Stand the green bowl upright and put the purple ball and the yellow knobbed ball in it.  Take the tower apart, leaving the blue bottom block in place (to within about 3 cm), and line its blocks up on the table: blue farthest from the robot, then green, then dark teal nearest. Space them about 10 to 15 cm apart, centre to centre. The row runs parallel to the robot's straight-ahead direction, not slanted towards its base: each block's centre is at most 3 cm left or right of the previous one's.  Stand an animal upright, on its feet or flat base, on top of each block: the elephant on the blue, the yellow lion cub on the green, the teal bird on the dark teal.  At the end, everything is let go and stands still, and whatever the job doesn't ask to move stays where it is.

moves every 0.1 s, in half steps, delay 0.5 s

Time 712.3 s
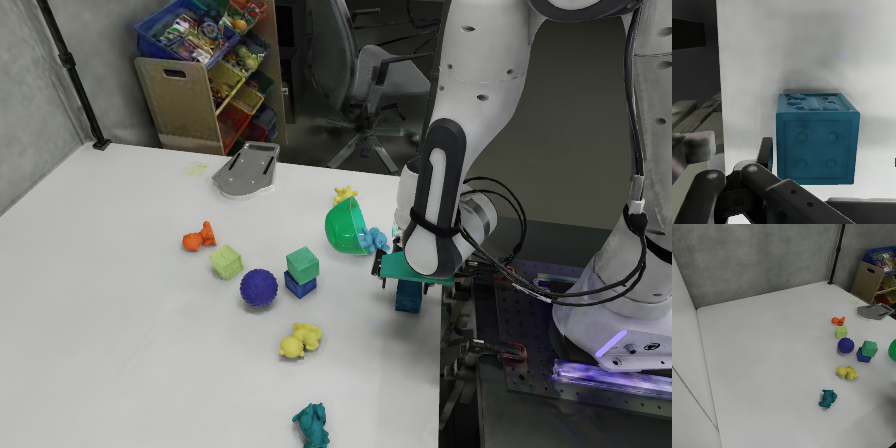C544 R538692397500600499401500517088e566525381

R347464535504438499500
R346472536503438498500
R356482536505442496500
R365488532503446498500
R387496524503456498500
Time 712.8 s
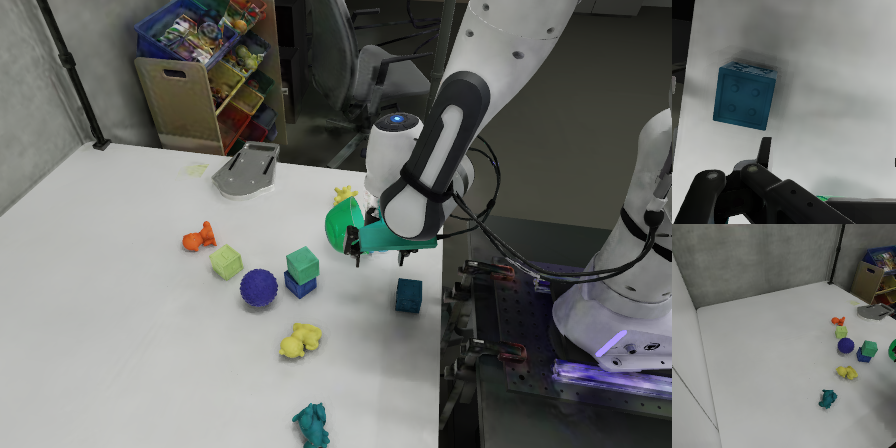C544 R517673399498600498401498487088e574515370

R406498520503464498500
R427500516503472498500
R439500512502476499500
R458502508502484499500
R474502505502490499500
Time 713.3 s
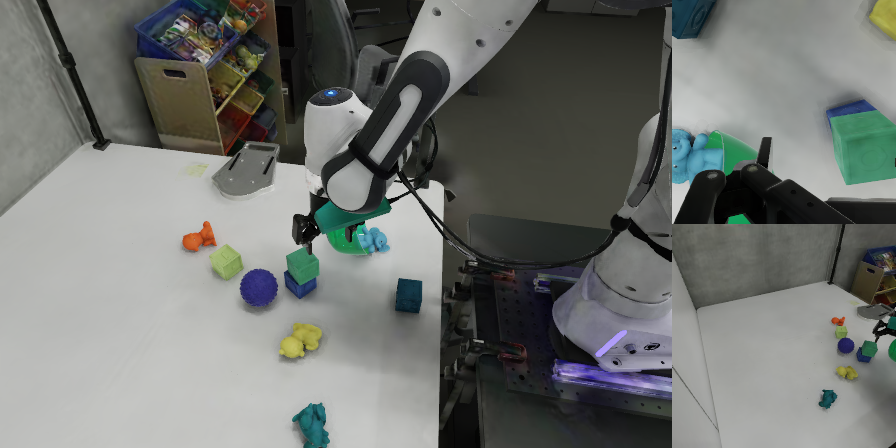C544 R492667404499600499412498453088e569519372

R486502501
R492502499
R493500498
R493500498
R494500499
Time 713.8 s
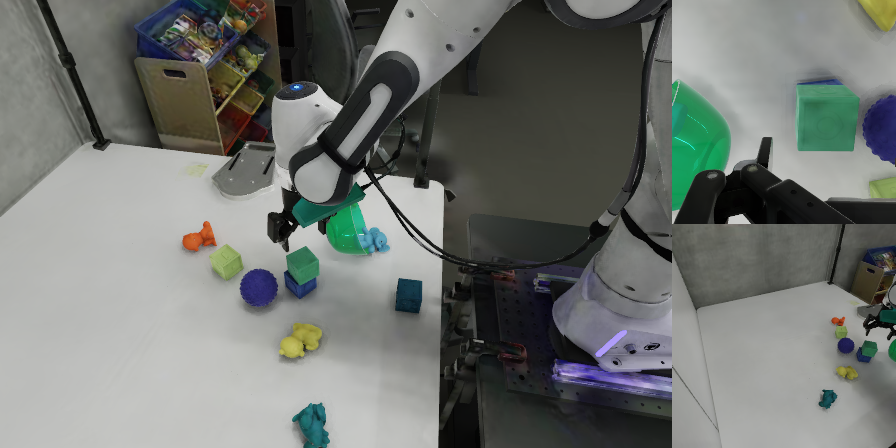C544 R483666407499600499419499442088e565523373

R496500498
hold
hold
hold
hold
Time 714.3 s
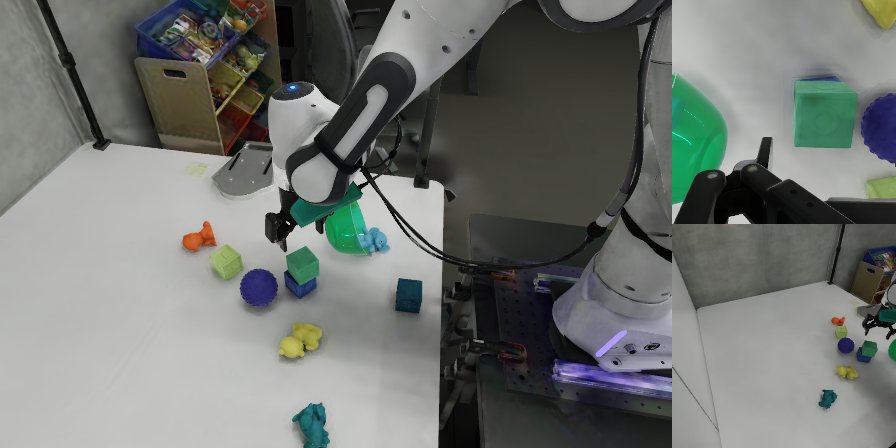C544 R482666407499600499419499441088e564524373

hold
hold
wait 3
R499520498
R499538498500504500500
R499560498
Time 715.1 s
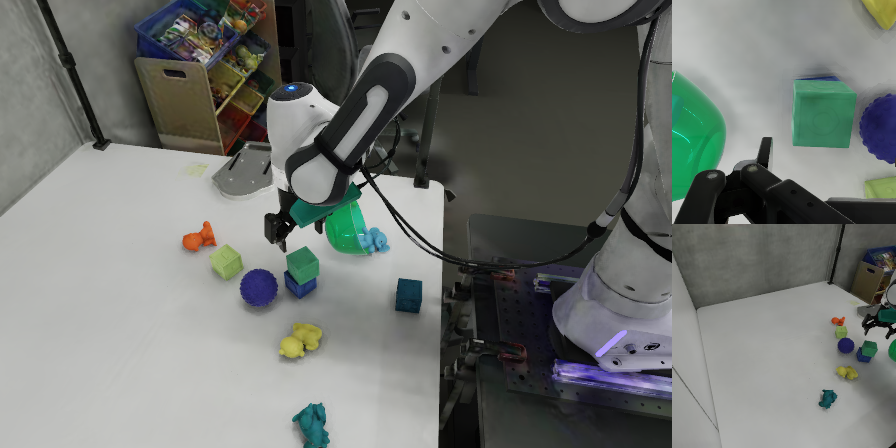C544 R482666407500600500420500440088e564524373

R496576501500504500500
R491582502
R488582504501504504500
R486568505502504506500
R486554505501504507500
R487530503501504507500
R487514503499504506500
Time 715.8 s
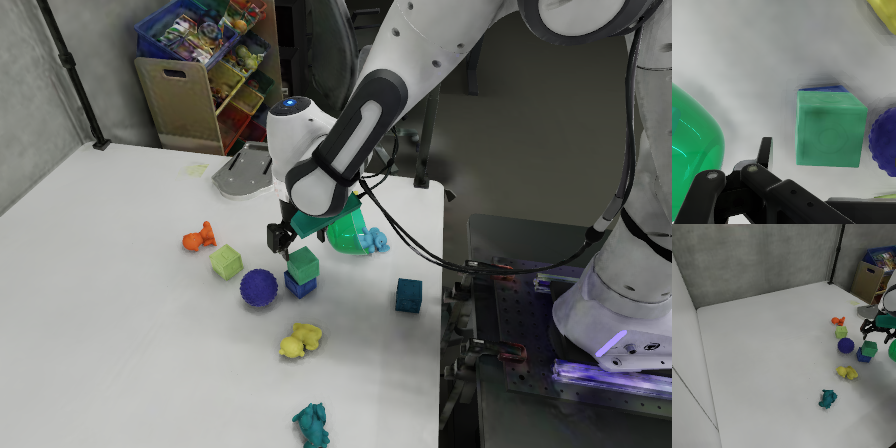C544 R483674406502600499419501441088e560528374

R487502503499504506500
R488498501499502506500
R493498501499502506500
R494500499
R496500501
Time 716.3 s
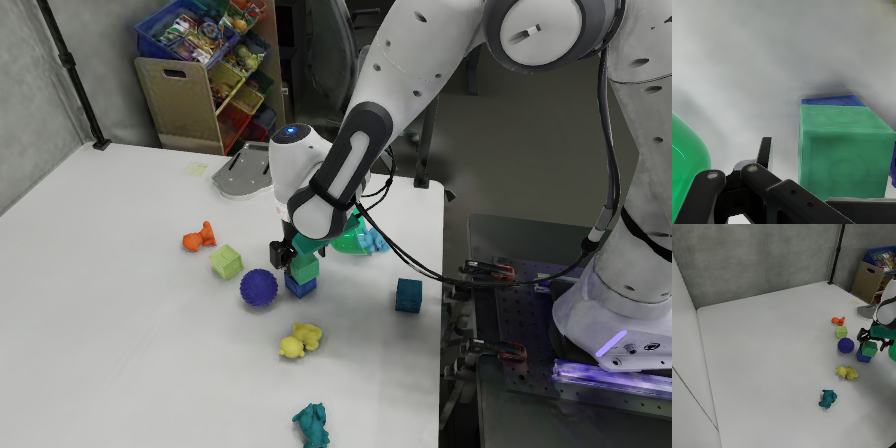C544 R483685406503600500419502441088e555535376

R496500501
R496500501
R496500501
R496500501
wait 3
R503500498
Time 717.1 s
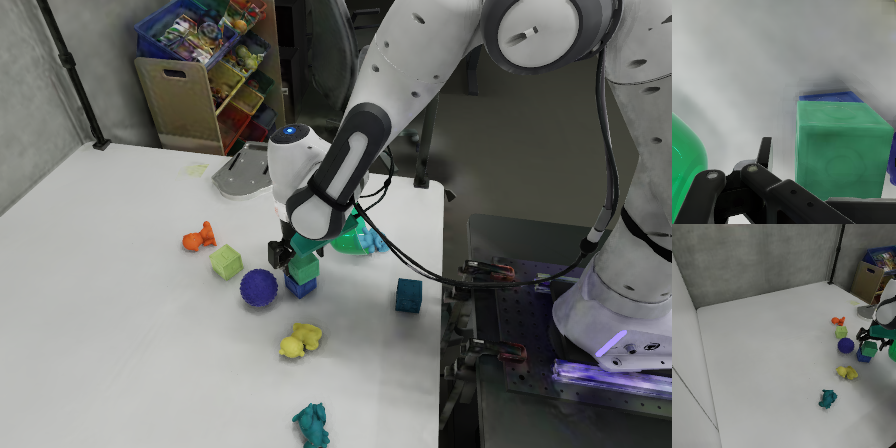C544 R482685407502600500419501442088e555535376

R506500498
R506500498
R504498499
R504498499
hold
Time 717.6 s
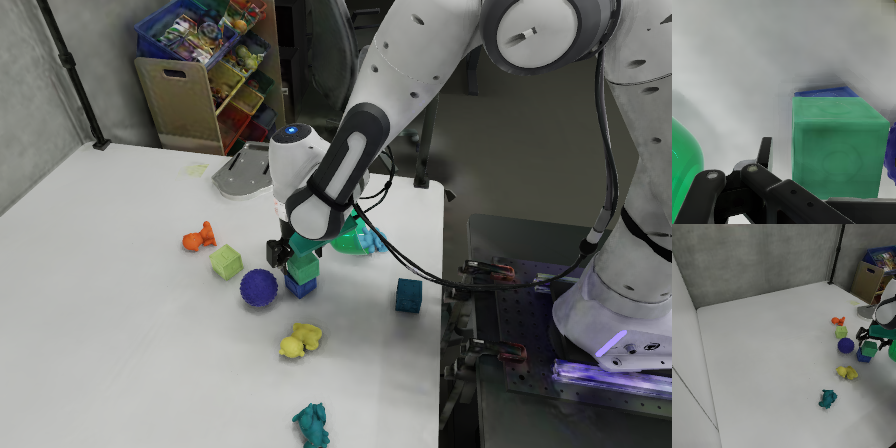C544 R481685407500600500418500443088e554535376

hold
R502498499500500500460
R502496499500500500460
R502496499500500500460
R502496499500500500460
R502496499500500500460
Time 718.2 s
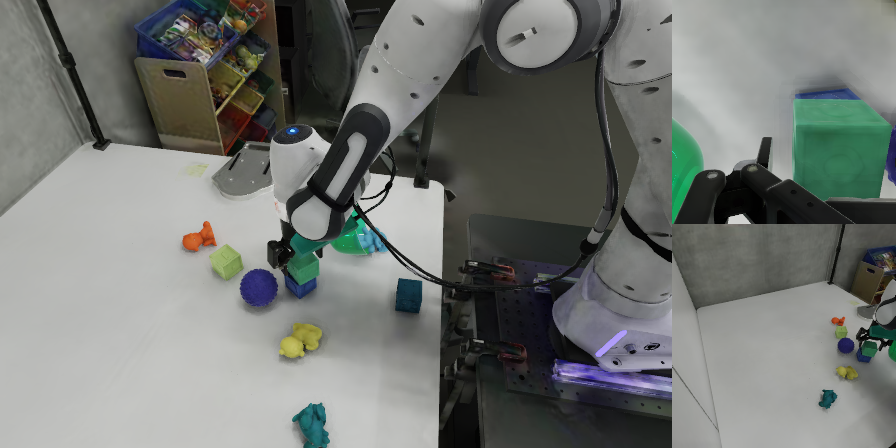C544 R481686407500600500418500442088e554536376

R502496499500500500460
R502498499500500500460
R502498499500500500460
R502498499500500500460
R502498499500500500460
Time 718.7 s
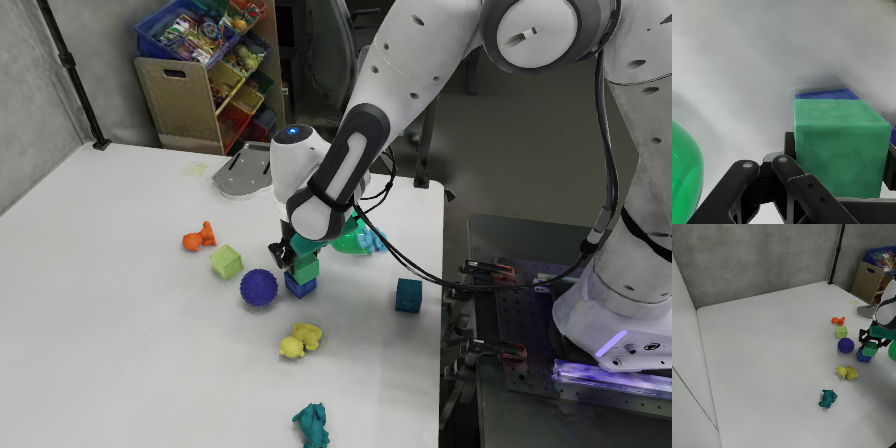C544 R481686407500600500418500442054e554535376

hold
hold
hold
hold
hold
